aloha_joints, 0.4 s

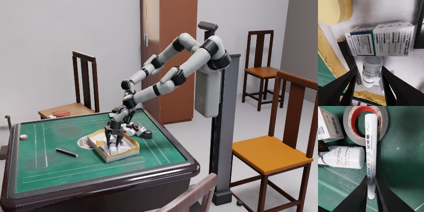R joints -38 39 -50 -85 62 63 1, 449 -168 23, 9 20 -98, 48 -87 -13, 14. L joints -53 0 -60 -34 -24 26 -51, 604 131 41, 24 12 -96, -97 0 -24, 45. Camera 890 1712 840, -31 -89 -34, -94 33 0
[-0.934, 0.002, -1.053, -0.592, -0.416, 0.451, -0.885, 0.50, -0.657, 0.676, -0.867, -1.483, 1.085, 1.105, 0.025, 0.15]

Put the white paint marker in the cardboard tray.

[-1.061, 0.225, -1.232, -0.876, -0.184, 0.525, -0.888, 0.95, -0.715, 0.697, -0.879, -1.544, 1.115, 1.161, 0.024, 0.00]
